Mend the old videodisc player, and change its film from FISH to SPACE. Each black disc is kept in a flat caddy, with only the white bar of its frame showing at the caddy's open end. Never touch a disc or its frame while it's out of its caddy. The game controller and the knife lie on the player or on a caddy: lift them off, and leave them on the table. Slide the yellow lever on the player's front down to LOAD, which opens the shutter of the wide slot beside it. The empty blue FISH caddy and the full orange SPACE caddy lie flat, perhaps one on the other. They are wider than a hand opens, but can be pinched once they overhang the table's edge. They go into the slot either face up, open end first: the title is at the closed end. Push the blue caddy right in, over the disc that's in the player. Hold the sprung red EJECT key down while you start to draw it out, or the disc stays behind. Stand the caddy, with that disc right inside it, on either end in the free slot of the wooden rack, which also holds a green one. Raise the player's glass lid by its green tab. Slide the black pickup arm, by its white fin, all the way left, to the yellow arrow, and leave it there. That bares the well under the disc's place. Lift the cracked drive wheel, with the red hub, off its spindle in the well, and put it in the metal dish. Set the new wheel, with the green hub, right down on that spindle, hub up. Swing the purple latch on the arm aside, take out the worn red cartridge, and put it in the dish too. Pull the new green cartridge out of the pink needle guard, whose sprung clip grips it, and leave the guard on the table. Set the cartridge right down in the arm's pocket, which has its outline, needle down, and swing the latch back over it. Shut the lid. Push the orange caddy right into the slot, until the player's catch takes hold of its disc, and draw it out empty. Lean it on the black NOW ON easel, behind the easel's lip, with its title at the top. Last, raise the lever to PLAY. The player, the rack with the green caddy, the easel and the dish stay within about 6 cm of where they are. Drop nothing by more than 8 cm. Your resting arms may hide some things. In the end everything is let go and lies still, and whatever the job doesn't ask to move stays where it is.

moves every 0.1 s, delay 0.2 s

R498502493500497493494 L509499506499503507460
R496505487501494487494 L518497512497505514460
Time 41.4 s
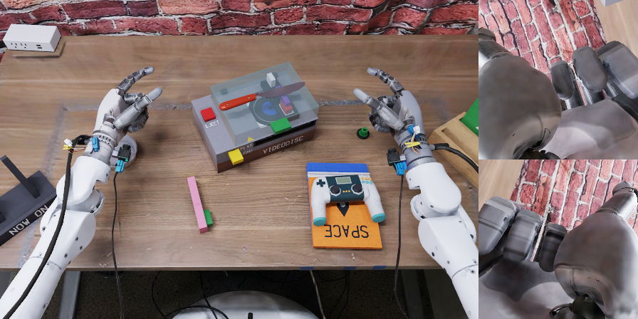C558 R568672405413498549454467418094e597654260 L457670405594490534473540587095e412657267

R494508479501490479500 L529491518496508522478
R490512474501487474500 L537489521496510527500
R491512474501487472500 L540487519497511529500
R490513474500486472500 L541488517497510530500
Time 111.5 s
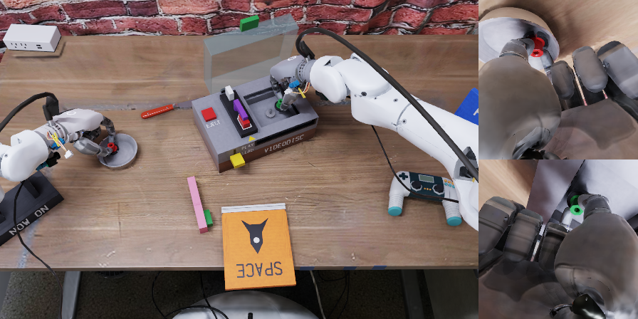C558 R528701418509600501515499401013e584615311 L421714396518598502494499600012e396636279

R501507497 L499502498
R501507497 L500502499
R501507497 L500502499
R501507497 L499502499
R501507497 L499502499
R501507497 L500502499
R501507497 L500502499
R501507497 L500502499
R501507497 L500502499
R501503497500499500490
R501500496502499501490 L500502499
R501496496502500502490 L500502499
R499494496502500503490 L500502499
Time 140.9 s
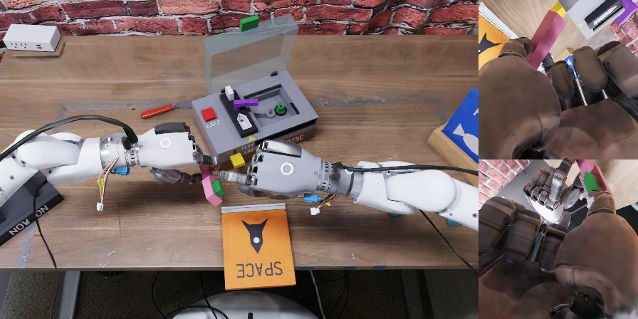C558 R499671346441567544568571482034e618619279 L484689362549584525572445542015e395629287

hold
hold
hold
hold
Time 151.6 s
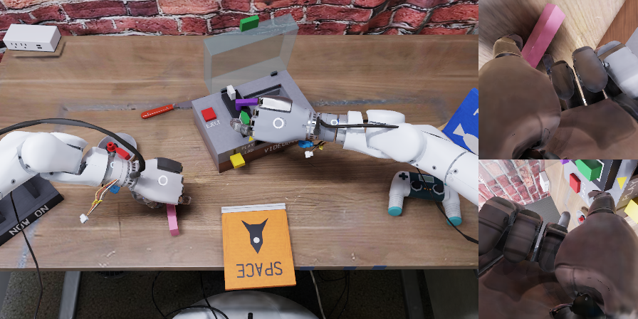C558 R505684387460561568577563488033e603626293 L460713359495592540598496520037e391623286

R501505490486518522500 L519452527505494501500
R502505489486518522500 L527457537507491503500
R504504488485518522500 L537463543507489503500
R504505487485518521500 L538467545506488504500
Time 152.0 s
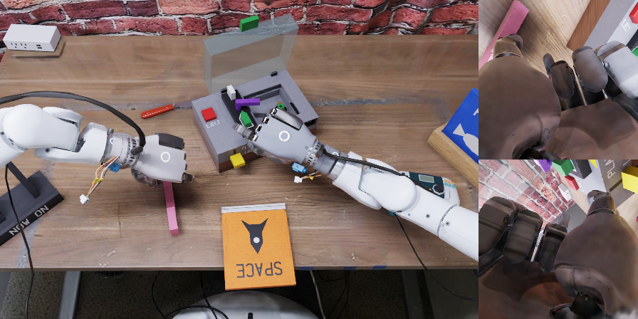C558 R505687382457562566547577457033e605637281 L466696368489590543596498529037e392619289

R505504487484518521500 L539471545505486504500
R506503486484517522500 L540472546505484504500
R507501485483517521500 L540474545504481506500
R508501485483517521500 L541475543503479506500
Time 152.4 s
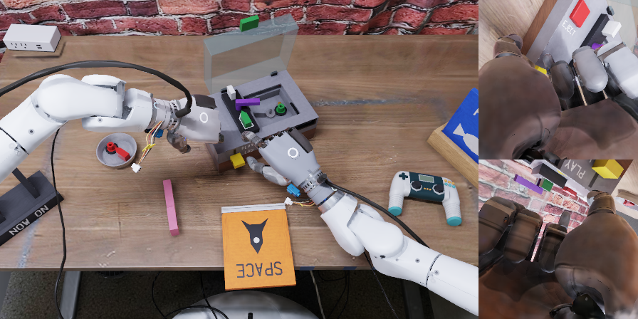C558 R507692375454564561509572432033e604645269 L482685385474585545588501548037e403622299

R509500484483516521500 L541478540502476507500
R511501483483516521500 L539481538501473508500
R513500483482516521500 L534488531500471508500
R513499482482516521500 L527493527500471507500
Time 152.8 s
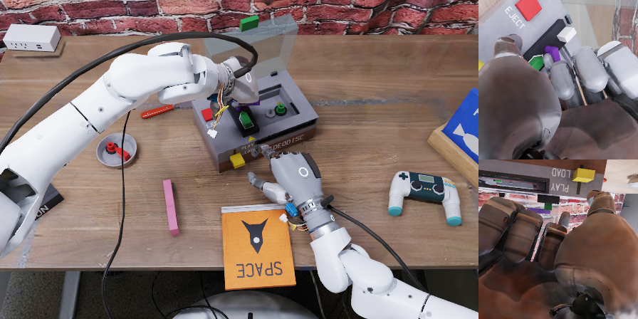C558 R510695367448565555474550417033e604650257 L498677401451580535566508575037e423623310

R514498481482515521500 L517498519500476506500
R515499480482514521500 L511499514500481505500
R517499479482514521500e497505460 L503500508500490503500
R518499478482515521500e495504457 L500499503500497501500
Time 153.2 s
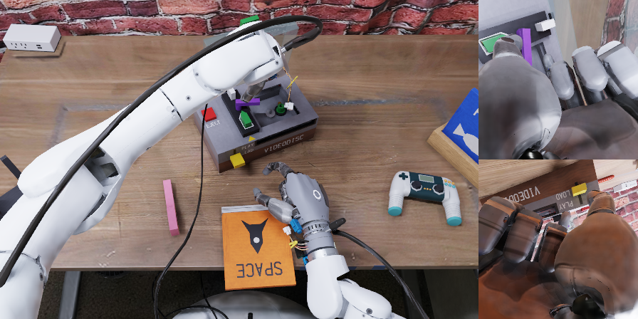C558 R515698357439562549447513416033e603652244 L506676409436575515536512592037e445622317

R521500476482515522500 L497499502
R523500476482514521500 L498498502
R522499474482513521500 L499498502
R522499473482513521500e495492454 L499498502
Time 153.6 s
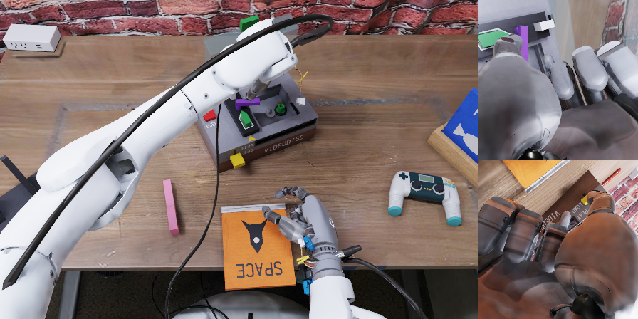C558 R520701345429554545434472430033e601652228 L507676409435574513534513593037e450620317

R523500472482513521500e492490451
R525502469481513521500
R526503468482513521500
R525503468482513521500
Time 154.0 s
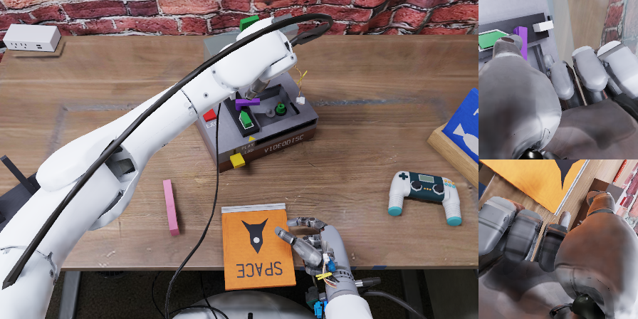C558 R526703331421542544440434455033e600648211 L506676409435574513534513593037e450620317

R524506466482513521500
R524506466482512520500 Le497494502
R522511465482511520500 Le497494503
R520513467482511520500
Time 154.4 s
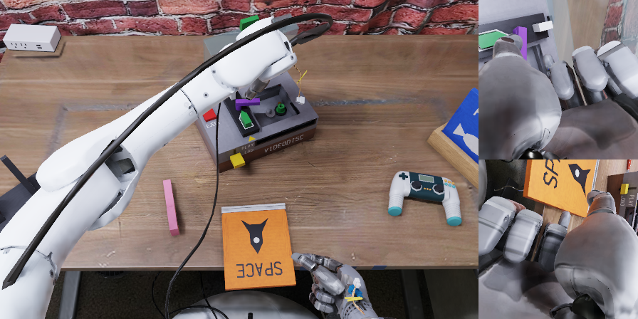C558 R532706315417527549461409485033e598640196 L507676409435575513534513593037e450620318

R510521473482510520500
R501526481484509520500 L501501498
R490523502491505511500
R483518519497502503500
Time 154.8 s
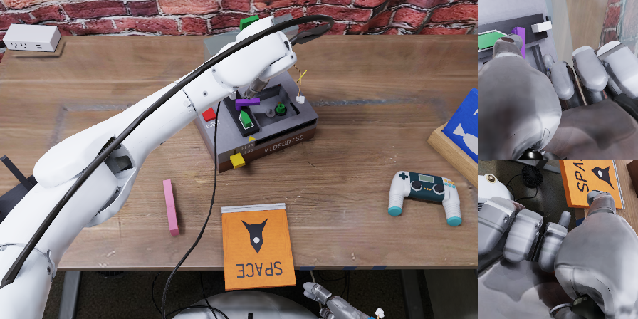C558 R534713302418514555492401513033e595636189 L506675410435574514534512593037e449619318

R484505519
R492500509
R500499504
R501499503
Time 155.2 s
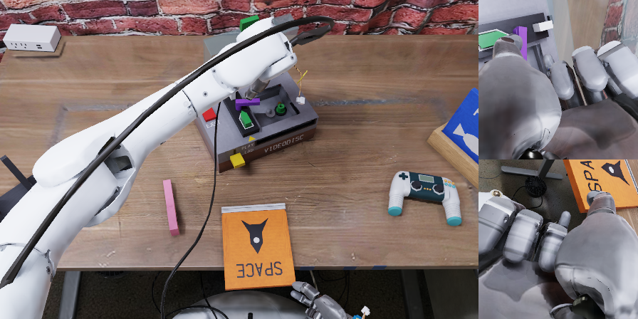C558 R529718307418513556495401516033e592641192 L506676409435574513534513593037e449619318

R501499503
R501498503
R501498503
R501499502
R501499502
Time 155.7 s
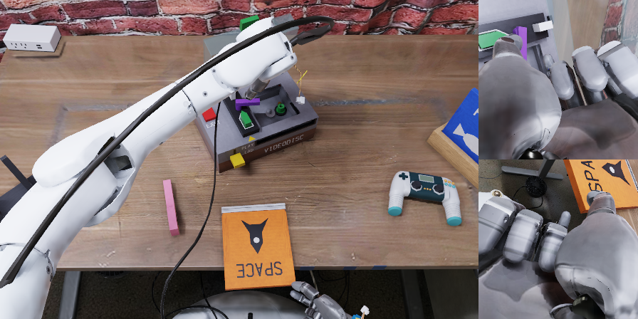C558 R530718307418513556495401516033e592642193 L506676409435574514534513593037e449619318

hold
hold
hold
hold
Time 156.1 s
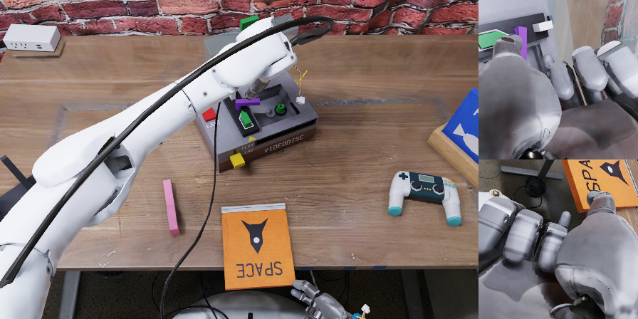C558 R530717307418513556495401516033e591643194 L506676409435574514534513593037e449619318

R489502507500500500505 L502509502
R477504515500500500505 L504519503
R472504516 L503525500
R475503513 L501527497
R486502506 L501518488
R494501501 L504508479
